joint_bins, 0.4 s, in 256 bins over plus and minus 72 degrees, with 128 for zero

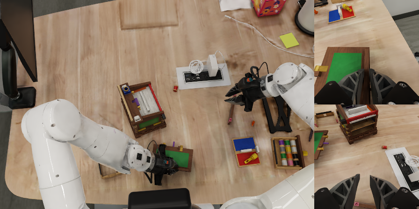R joints -143 34 113 -77 70 -10 59, 455 -294 191, 14 63 -77, 98 -21 0, 18. L joints 158 79 -117 -122 -76 -9 8, 229 -72 66, -6 -65 -76, -97 21 -10, 8. Camera 16 -1 1169, 40 -2 -91, -7 -100 -1

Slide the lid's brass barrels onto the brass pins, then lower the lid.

128 128 128 128 128 128 128 53 95 127 130 123 182 111 121 0
